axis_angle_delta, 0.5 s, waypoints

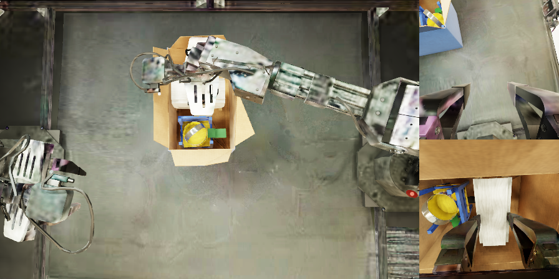R 171 26 142, 1 16 -99, 100 3 2, 41. L -43 235 259, -8 -47 -88, -99 17 -1, 49. Camera -11 -10 848, 10 1 -99, 1 -100 -1

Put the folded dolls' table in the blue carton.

right position: -0.3 -0.3 -2.5; rotation: -0.89 0.32 0.32 1.9; gripper: 0.0
left position: 0.0 0.0 0.0; rotation: 0.55 -0.44 0.72 0.2; gripper: 5.0
